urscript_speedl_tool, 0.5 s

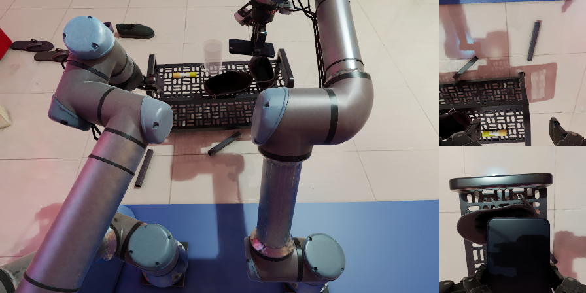R 124 601 833, -11 99 -3, 0 -4 -100, 79. L -224 550 566, 3 88 48, -100 1 4, 87. Camera 985, 0 83 56, 100 0 0

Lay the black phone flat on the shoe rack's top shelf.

speedl(in_tool([-0.269, 0.125, 0.006, -0.03, 0.10, -0.07]), a=5) # right
rq_move(140) # right
speedl(in_tool([0.000, 0.000, 0.000, 0.00, 0.00, 0.00]), a=5) # left
rq_move(0) # left
